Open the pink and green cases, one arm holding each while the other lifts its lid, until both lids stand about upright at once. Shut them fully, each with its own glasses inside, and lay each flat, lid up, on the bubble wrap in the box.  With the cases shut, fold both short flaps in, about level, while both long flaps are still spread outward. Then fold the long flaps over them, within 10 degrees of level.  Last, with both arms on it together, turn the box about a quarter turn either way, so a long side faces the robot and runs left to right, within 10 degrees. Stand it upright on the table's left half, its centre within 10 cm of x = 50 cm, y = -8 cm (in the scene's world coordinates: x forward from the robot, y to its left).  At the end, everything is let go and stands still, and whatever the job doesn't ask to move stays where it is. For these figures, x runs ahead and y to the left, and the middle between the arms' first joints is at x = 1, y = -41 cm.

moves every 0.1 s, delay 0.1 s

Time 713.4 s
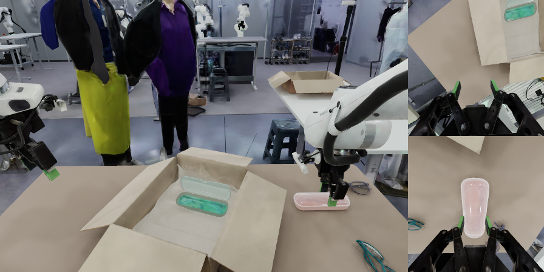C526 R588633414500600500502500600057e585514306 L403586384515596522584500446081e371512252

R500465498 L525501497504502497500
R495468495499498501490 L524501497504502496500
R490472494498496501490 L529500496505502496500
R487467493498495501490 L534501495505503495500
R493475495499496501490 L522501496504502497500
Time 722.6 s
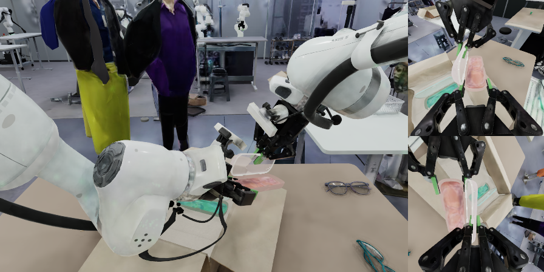C526 R527589399452586516455460580011e597507279 L518595380568553551561500421059e405508295

L500501501500500500522
L489494493500500500522
L481484485500500500514
L474479480499500500505
L471485485498499502500
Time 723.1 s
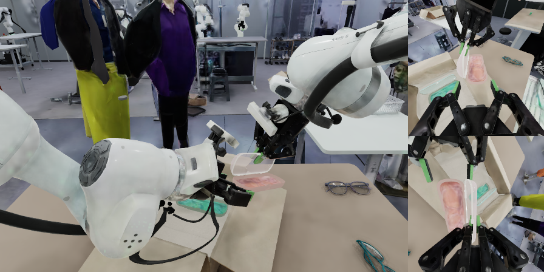C526 R527588399452586516455460580011e597507279 L510590374567554551561499421081e395507289

L468491493497498503500
L468493495497498503500
R493501500501505498490 L468494497496498504500
R487502500501511496490 L466498501495497505500
R483503498501512495490 L466499504495497505500
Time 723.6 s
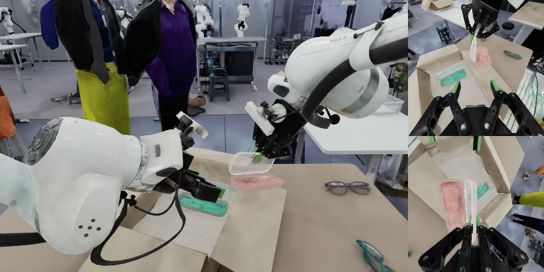C526 R524588400455587520461461583011e596507279 L494588374561561550565498424081e380506279

R483502498501514495490 L467497502495497504500
R482501500501517495490 L467498502495497505500
R477503498502518494490 L466498502495497505500
R477504498501518493490 L466498503495497505500
R480502499501519493490 L466498503495497505500
